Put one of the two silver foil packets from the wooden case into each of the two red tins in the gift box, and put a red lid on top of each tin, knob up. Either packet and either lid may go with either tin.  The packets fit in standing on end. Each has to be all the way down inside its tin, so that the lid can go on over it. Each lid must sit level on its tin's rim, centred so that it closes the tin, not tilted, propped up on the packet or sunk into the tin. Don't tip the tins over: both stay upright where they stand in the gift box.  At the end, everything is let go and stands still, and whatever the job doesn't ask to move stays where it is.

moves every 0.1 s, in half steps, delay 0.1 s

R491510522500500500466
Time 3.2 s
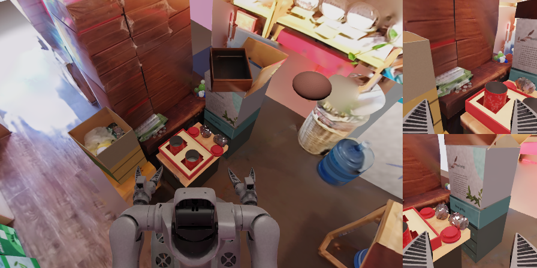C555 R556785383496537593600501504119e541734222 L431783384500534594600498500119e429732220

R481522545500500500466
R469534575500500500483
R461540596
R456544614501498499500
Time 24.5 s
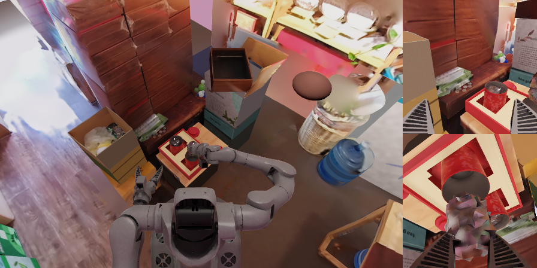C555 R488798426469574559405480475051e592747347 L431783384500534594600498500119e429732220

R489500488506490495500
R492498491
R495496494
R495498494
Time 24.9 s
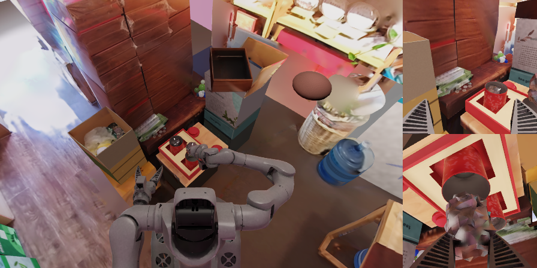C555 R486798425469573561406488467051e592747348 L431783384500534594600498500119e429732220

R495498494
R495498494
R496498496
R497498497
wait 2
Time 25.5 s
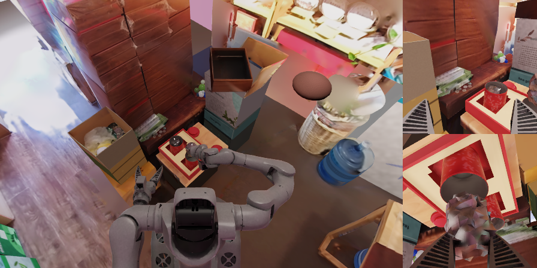C555 R485798424468573561407488466051e592747348 L431783384500534594600498500119e429732220

hold
R499508501
R498516504
R500536503
R500550500
R501558499
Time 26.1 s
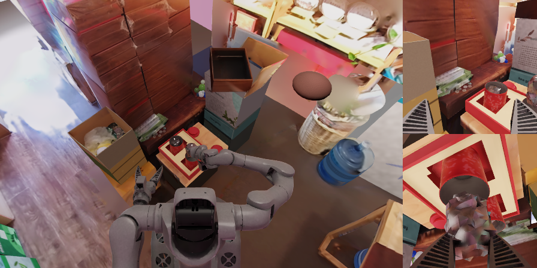C555 R485802425468573561407488466051e592748347 L431783384500534594600498500119e429732220

R500558500
R500538500
R499532499
R499532501e497504497
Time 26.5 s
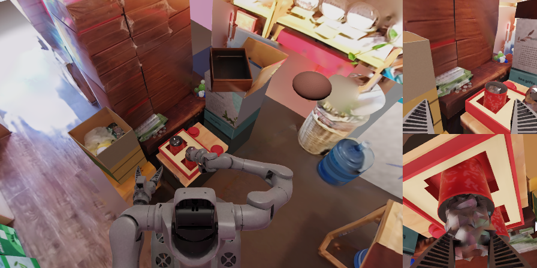C555 R485811424468573561407488466051e591751344 L431783384500534594600498500119e429732220

R501532499e499504499
R501520507
R503518506
R500520500
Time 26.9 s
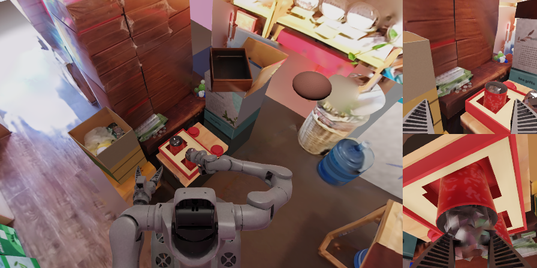C555 R485817424468573561407488466051e591752343 L431783384500534594600498500119e429732220

R500514500
R500512500
R500514500
R499514501
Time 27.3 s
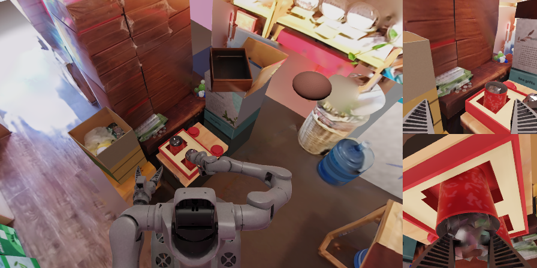C555 R485819424468573561407488466051e591753342 L431783384500534594600498500119e429732220

R499510501
R499508501
R500508500
R500506500500500500514
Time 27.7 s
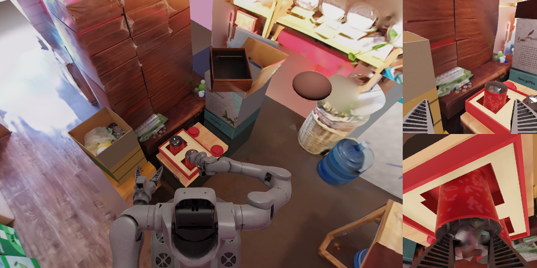C555 R485821424468573561407488466051e591754342 L431783384500534594600498500119e429732220

R500504500500500500507
hold
hold
hold
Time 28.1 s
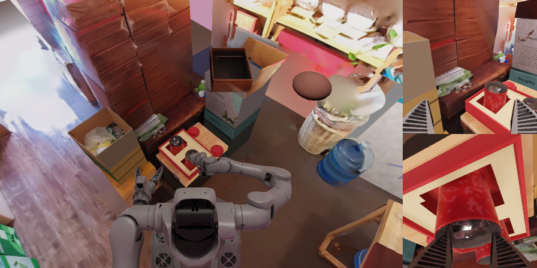C555 R485821424468573561407488466059e591754342 L431783384500534594600498500119e429732220

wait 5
R500486500500500500495
R500470500500500500495
R501444504499504501500
R504426507498508504500
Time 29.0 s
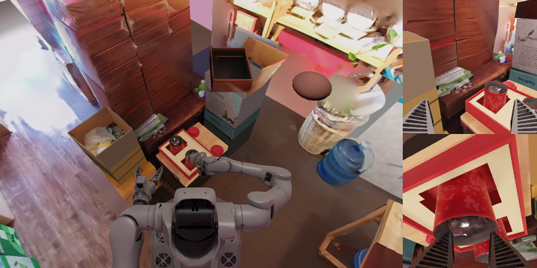C555 R485818424468573560407487466054e591753343 L431783384500534594600498500119e429732220

R507442510482530522500
R511464512466552542500
R524482505460564551500 L512508522500500500460
R534492496457568551500 L521518543500500500460
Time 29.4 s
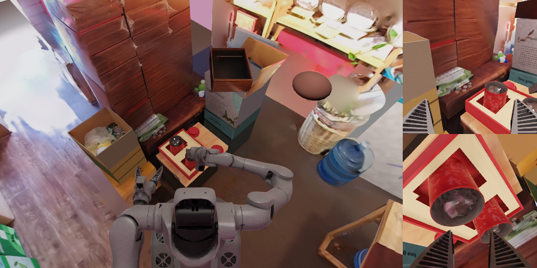C555 R485808426467576556407464494054e591753343 L432783384500534594600498500109e428734221

R544496486460568551540 L534528572503504500476
R550494481464568549540 L542534592504506502500
R558496471465566551531 L548538608506510500500
R561496469468566551512e540504434 L550538617506514500500
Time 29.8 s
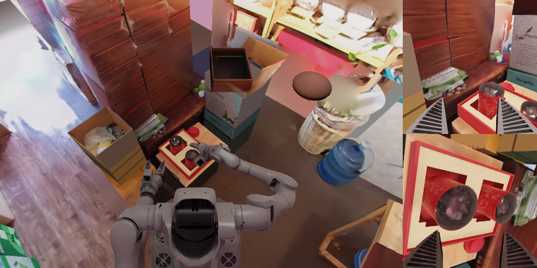C555 R494804424464577552435439546092e595757333 L439790398503533594600498497075e426752233

R571498462468566551506e546500420 L552538621503520500500
R579490462472566553500 L553536622503524500500
R576500452474558548500 L550534622503526500500
R570512443476552544500 L547536622501528501500
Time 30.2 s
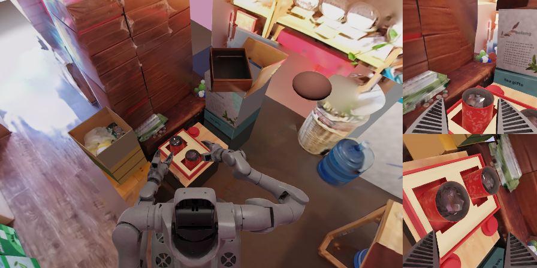C555 R507798421459572556489435576100e602758317 L450799420517532593599498483075e421770257

R565510443480546543500 L547536622500530503500
R559514437478544544500 L545536622497530503500
R564512430477544551500 L549536621496530504500
R572504431478546556500 L549534621494530505500
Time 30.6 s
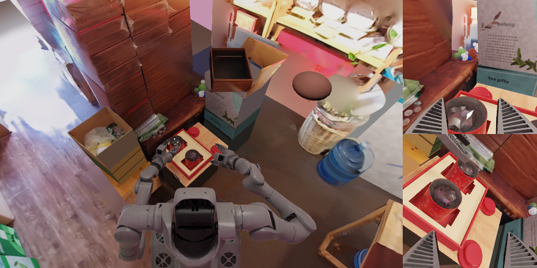C555 R522795414458565563535448578100e600763293 L460809442536534587593498463075e413777285

R578500425478546559500 L550530620491526508500
R584490428481546561500 L549524621488524511500
R583482434484540556500 L549526618484518515500
R582478441485534549500 L545524619481514518500
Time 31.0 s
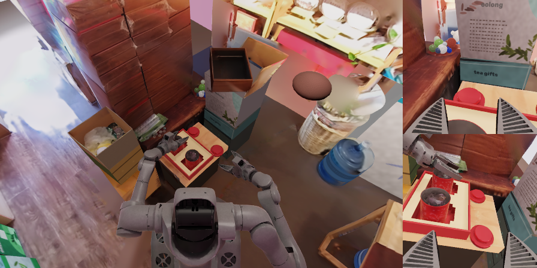C555 R540793402455556569573479565100e582768264 L472818463549544575584498446075e410773317

R561478457490522534500 L549516607477506519500
R546480471493514522500 L548510597475498520500
R522488485495506513500 L548504576480488516500
R506496495 L543502558483482511500
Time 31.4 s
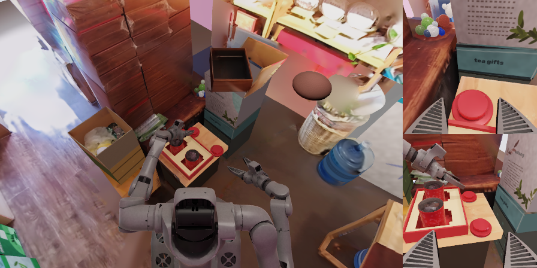C555 R552789394454551572584500554100e571769255 L481825481543562565583500444075e418760347

R499496501 L537506531488486505500
R499496501 L529506517493492504500
R499494501 L512506508497496503500
R499494501 L506502503
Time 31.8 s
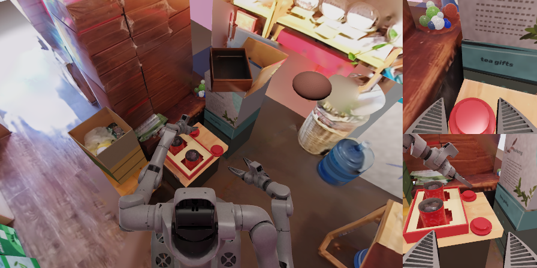C555 R552789394453551572584501554100e570769255 L487827487535569564588500452075e428753357

R500496500
Re505494493
hold
hold
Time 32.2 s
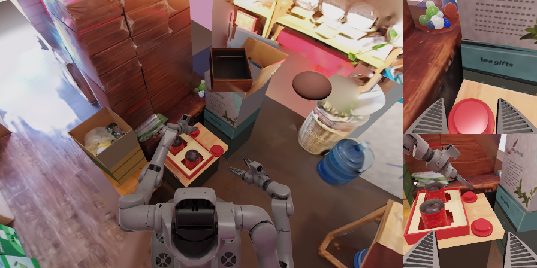C555 R552788394453550572584502554100e571769255 L487827488535569563588500452075e429752357

hold
hold
L501520501499500501508
L503540503497500503508
L506546503
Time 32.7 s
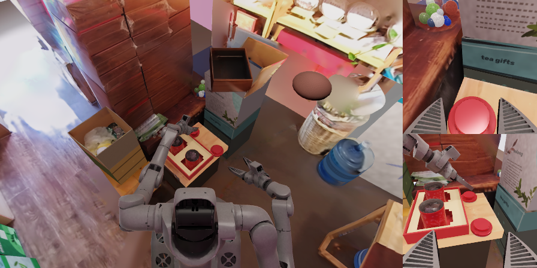C555 R552788394453551572584501554100e571769255 L487830488534570563588500452080e430752358

L507540505497500500500
L506534503
L505526506
L505520506500500500500
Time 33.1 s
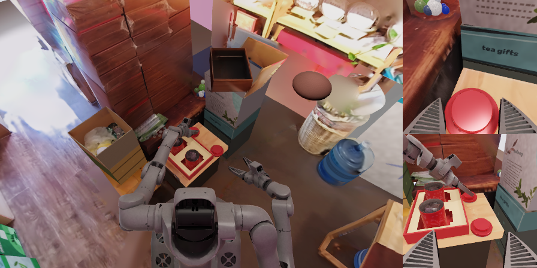C555 R552788394453551572584501554100e571768255 L487839488534571562588500452082e433748361

L504516504
L507510505
L506508503
L506502503
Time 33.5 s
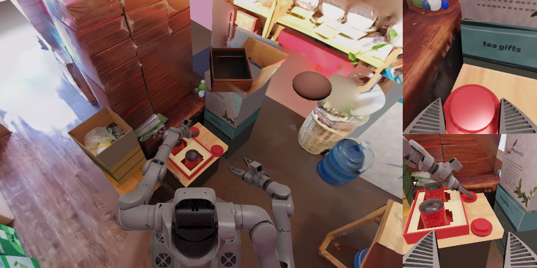C555 R552788394453551572584501554100e571768255 L487843488533572562588500452082e434745363

L504500502
L504498502500500500495
L504498502500500500495e503490506
L503496503500500500492
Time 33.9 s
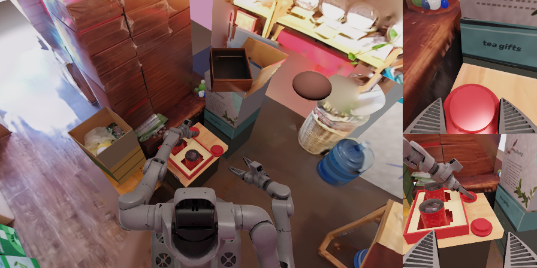C555 R552788394453551572584501554100e571768255 L488843488533572561588500452079e435743364

L493496504500500500492
L499498501500500500492
L500500500500500500492
L500500500500500500492
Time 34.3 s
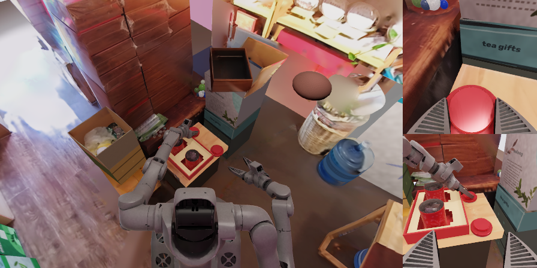C555 R552788394453551572584501554100e571768255 L488843489533572561588500452066e435743365

L501500499500500500492
L501500499500500500495
L500504497500500500495
L499506496497500500506
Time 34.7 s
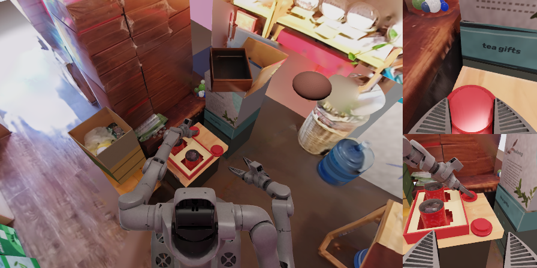C555 R552788394453551572584501554100e571768255 L488842489533571562588500452064e435743365

hold
hold
hold
hold
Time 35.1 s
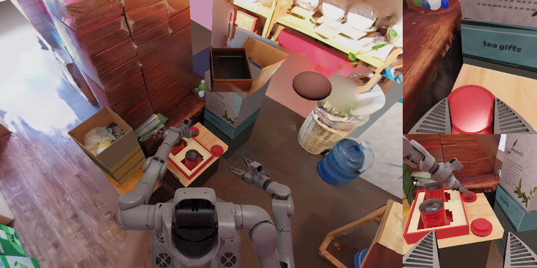C555 R552788394453551572584501554100e571768255 L488843489533572561588500452064e435742365

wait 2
L503494500
L501486501
L501470501
L499458501
L503428500499504501500
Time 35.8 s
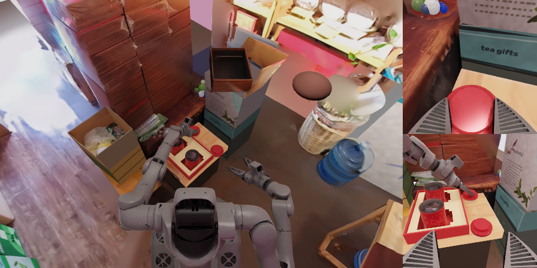C555 R552788394453551572584501554100e571768255 L489838489534572561588500452064e434744364

L504404499497506503500
L481398471494518505500
L457402444491528508500
L421424429493526510500
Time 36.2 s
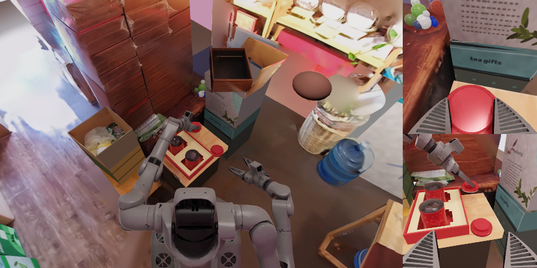C555 R552788394453551572584501554100e571768255 L492823486538574556584499445064e430744363

L405438424494522511500
L400460412494518508500
L399468408495514507500
L402486408497508506500
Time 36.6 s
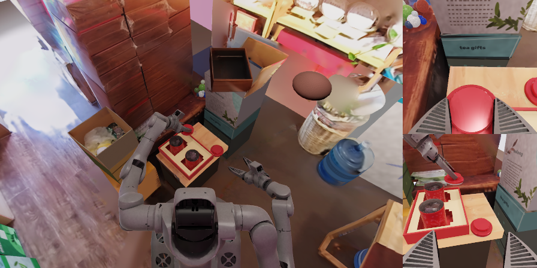C555 R552788394453551572584501554100e571768255 L476808467544579544571500430064e408742357

L407496411498504504500
L424514423
L438524435
L459526456
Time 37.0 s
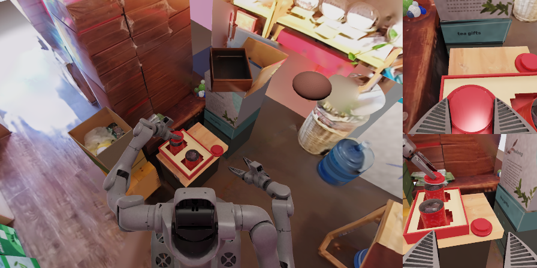C555 R552788394453551572584501554100e571768255 L460807452544580542569500428064e393744345

L474526472
L489514488
L494504497
L497496503
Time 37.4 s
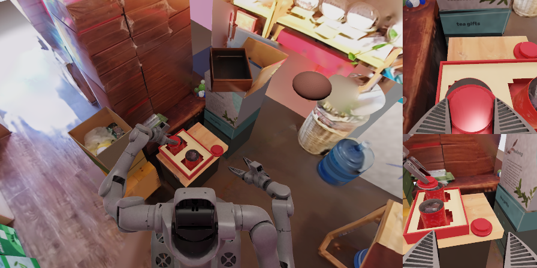C555 R552788394453551572584501554100e571768255 L456811446543580541569500428064e390746339

L498496504
hold
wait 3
L504504504
L508510509
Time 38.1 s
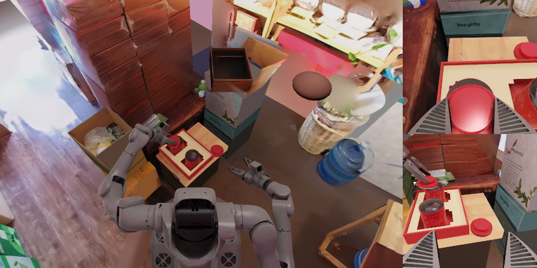C555 R552788394453551572584501554100e571768255 L456811447543580542569500428064e390746339

L514512512
L514510515
L512506516
L511504515
